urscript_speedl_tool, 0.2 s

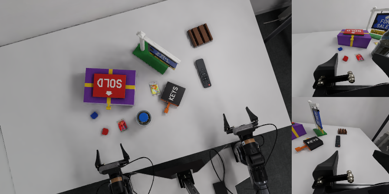R 398 1335 64, -24 34 91, 95 -10 29, 100. L -171 1339 -100, -27 34 90, 96 7 26, 100. Camera 1470, -1 99 10, 100 1 0

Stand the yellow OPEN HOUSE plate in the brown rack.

speedl(in_tool([0.084, -0.026, 0.032, 0.16, -0.15, -0.05]), a=5) # right
rq_move(0) # right
speedl(in_tool([0.075, 0.000, 0.041, -0.05, -0.28, 0.04]), a=5) # left
rq_move(0) # left
